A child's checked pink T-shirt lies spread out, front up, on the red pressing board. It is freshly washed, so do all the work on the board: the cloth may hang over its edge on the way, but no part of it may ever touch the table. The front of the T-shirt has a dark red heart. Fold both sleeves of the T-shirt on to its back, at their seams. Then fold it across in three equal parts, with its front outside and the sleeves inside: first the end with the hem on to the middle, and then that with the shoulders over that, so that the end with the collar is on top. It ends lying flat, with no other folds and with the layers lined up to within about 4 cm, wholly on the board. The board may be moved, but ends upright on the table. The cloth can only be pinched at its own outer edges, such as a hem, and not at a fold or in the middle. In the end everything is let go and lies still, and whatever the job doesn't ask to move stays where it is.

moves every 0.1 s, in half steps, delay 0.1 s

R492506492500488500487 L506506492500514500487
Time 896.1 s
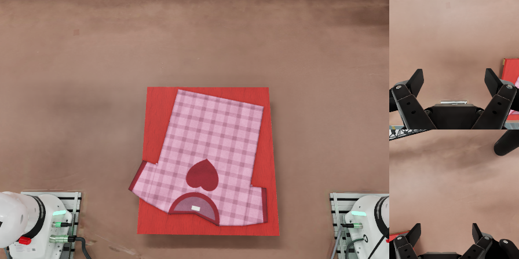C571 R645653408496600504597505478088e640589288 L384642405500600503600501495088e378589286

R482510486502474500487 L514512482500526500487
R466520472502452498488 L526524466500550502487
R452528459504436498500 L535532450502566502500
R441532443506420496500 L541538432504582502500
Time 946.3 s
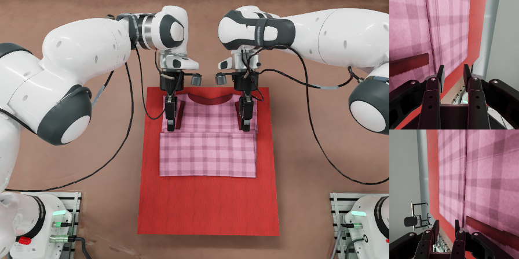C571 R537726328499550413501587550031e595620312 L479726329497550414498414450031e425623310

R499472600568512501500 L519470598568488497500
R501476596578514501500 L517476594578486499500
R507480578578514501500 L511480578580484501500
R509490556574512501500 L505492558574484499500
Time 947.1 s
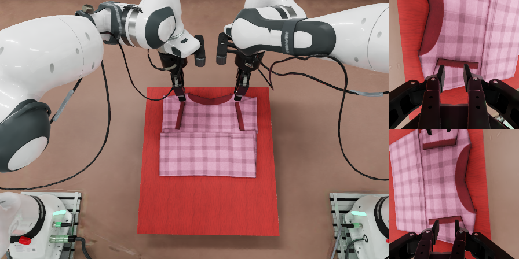C571 R531722355484593467512535593031e605600295 L489723356515593465505464407031e417604294

R518514530558512505500 L494510528558486495500
R518514520550510505500 L492510520550488495500
R518514512544508502500 L492510512544488494500
R518512504534504502500 L488508504534492498500
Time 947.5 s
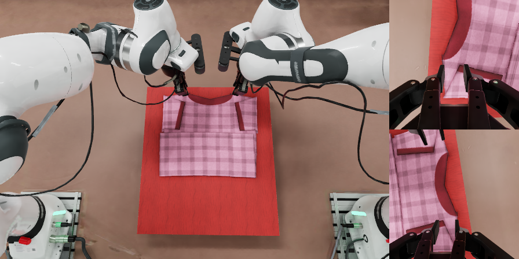C571 R531724360479598493519511598031e608596289 L490725361521597491511489401031e414599287

R518510500526502500500 L488506500526494498500
R518504498516500500500 L490500496518498500500
R516500498510498498500 L490494496512498502500
R514496498508498498500 L492492496508500502500
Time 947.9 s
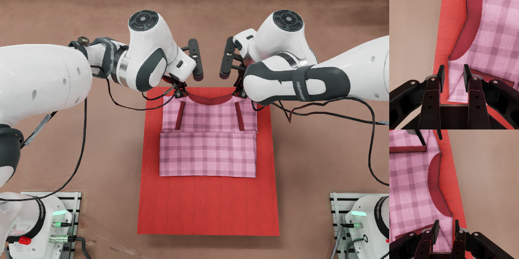C571 R532726361478597502521503598031e609595287 L490727362522598500514497401031e413598285

R514494498506496498500 L494490496508500502500
R512494496506496498500 L494490496508500502500
R512494496506496498500 L494490494508500502500
R510496494506498498500 L496492492
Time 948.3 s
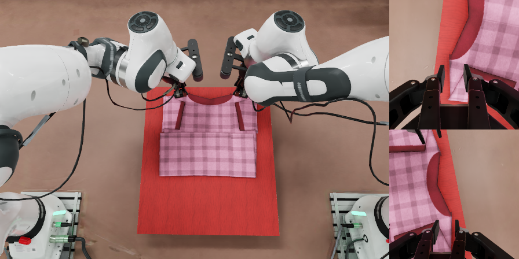C571 R532726361478597503520502598031e609594286 L489727362521598502514499401031e412597284

R508496494 L496494494
R504498496 L498496498
hold
hold
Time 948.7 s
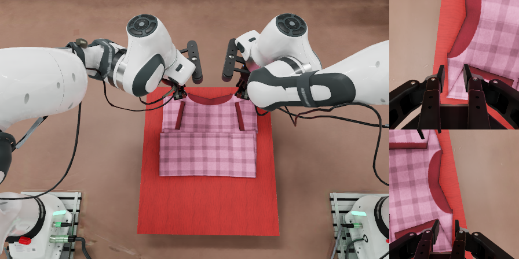C571 R533725360478598505520500598031e610594285 L489726361521598504514501401031e411596283

R500502504
R498502504
R498502504
R498502504
R498502504
R498502504
R498502504
R498502504
R496518506 L500518504
R492534508 L498534506
R492548510 L496546506
R490558510 L496556506
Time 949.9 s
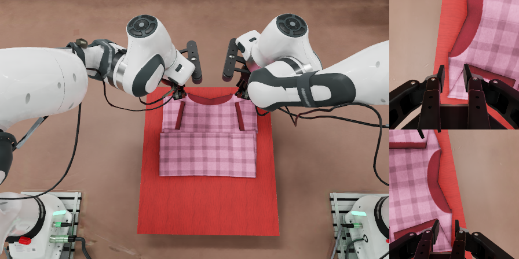C571 R534727360479598505520499598031e609594285 L488728362520598505514502401031e412597284

R488556508 L500550504
R488550506 L502544502
R486538506 L504532500496502496500
R486528508 L506522500496502494500
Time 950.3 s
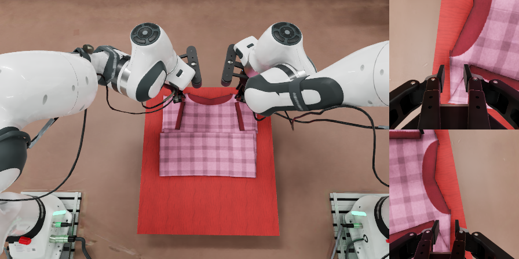C571 R534733360481598506520498598031e607596287 L487734362519598505515502401031e415599285

R486520508496498504500 L508514500496502494500
R486514508496498504500 L508510502496502494500
R484512508496498504500 L508508500496502494500
R484512506496498504500 L508508500496502494500
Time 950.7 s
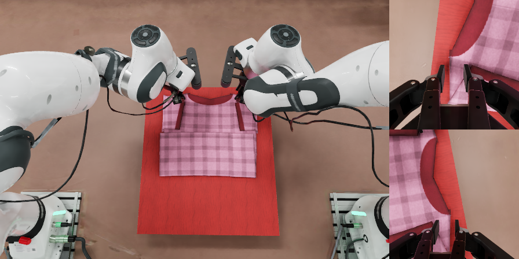C571 R534734361481598506521498598031e606597288 L487735362519598505515502401031e416599286

R486512506496498504469 L508508500496502494469
R486514506496498504469 L508508500496502494469
R488512506496498504472 L506508502498502496469
R492510504498498502488 L504506504500502498484
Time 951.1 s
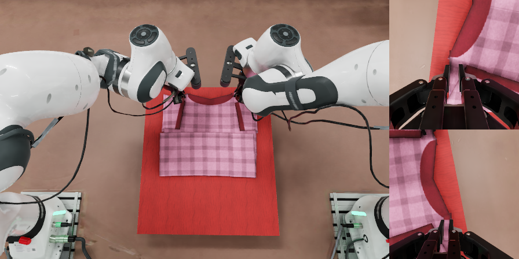C571 R533735361479598505520499598012e605597289 L487735362521598504515500401012e415600286

R496506502498498502489 L504506502500500500488
R498500500498498500489 L504506502500500500488
L504506502500500500488
L504506502
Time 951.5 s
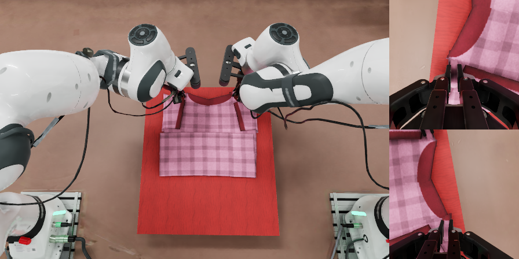C571 R532736362479598504519500598012e604598290 L487735362521598503514500401012e416600287

L504504502
L504504502
L502504502
L502504502
L502504500
L502504500
L502504500
L502504500
L502504500
L502504500
L502504500
L500504500
L500504500
L500504500
L500504498
L500504498
R500484498504500502490 L500488498504500500490
R500468498508500504490 L500474498506500498490
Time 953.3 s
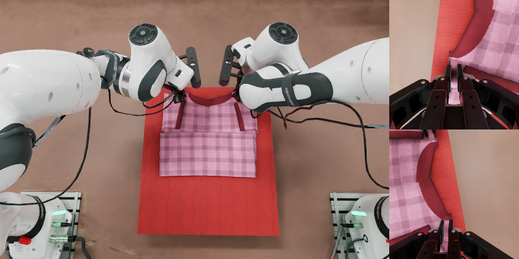C571 R532736362479598504519500598011e605598289 L488736362522598503514500401011e416600287

R500436492516500506490 L500442492514500494490
R500404486524498508490 L498410484522502492490
R500388472530498510490 L496388468526502492490
R504384456530500510490 L489378452526502492490
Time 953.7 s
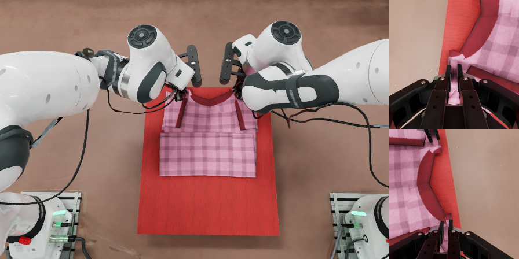C571 R531728363477597512517492598011e608595286 L490730364524596513513510401011e413598284

R513402450528502508490 L479390444522500492490
R519420452524502508490 L471408444520500492490
R518436456522502508490 L469428448516500494490
R514448460520502508490 L471440450514500494490
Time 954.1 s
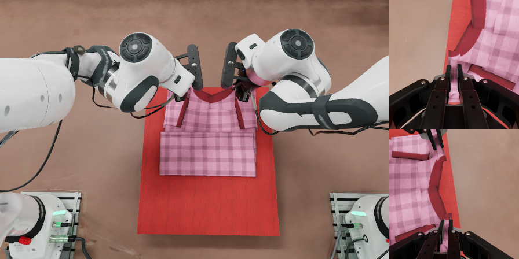C571 R531716358475594524516480597011e617590279 L491717360527593525512522403011e404592278

R510454462516502508490 L475448452512500496490
R508456462514502508490 L477450452512500496490
R506458462514500508490 L479452452512500494490
R504458460514500508490 L479454452510500494490
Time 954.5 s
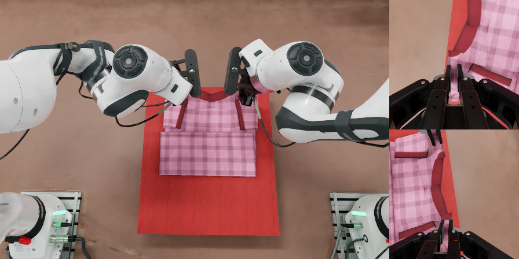C571 R532711355474591531516472595011e623588276 L490712357527591532511530405011e397589276

R504458456514500508490 L479456450510500494490
R504458454514500508490 L477456448510500494490
R507458452516500510490 L479456446512500494490
R509458452516500508490 L479456444512502494490
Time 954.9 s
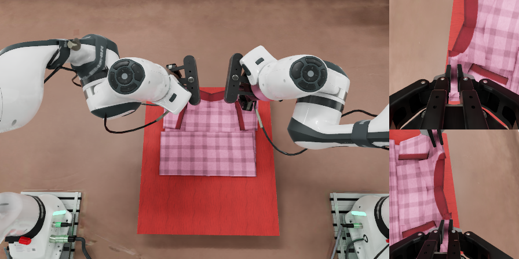C571 R531707351473589538515465593011e627587273 L490708353528588538511536407011e392588275

R511458448518500508490 L477454442514502494490
R511456446518498508490 L473454442516500494490
R513456440520498508490 L469452438520500494490
R517456436522498506490 L467450436522500496490
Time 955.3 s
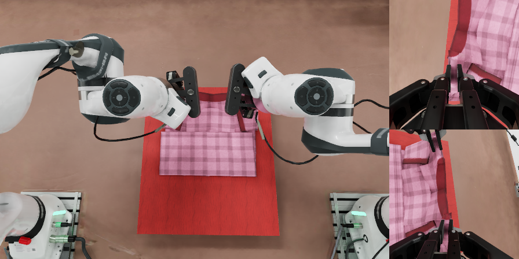C571 R530703345471584545514457589011e632586269 L491704346531584544510543410011e386587273

R517456426526500506490 L467450428526500496490
R517456418528498506490 L467448424528500496490
R517458404532498506490 L465450410534500494490
R519462394536496506490 L465452402538502494490
